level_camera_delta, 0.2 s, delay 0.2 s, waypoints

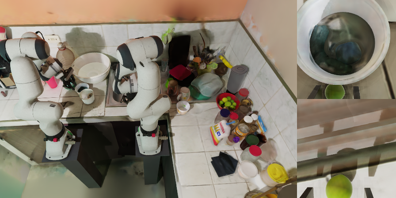R -131 1161 852, -2 99 -15, 99 0 -15, 61. L -636 1147 1041, 36 93 -4, -19 3 -98, 39. Camera 1189, 0 78 62, 100 0 0

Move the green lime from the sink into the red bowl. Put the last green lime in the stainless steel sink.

R500506504499500500501 L504520506500502500499
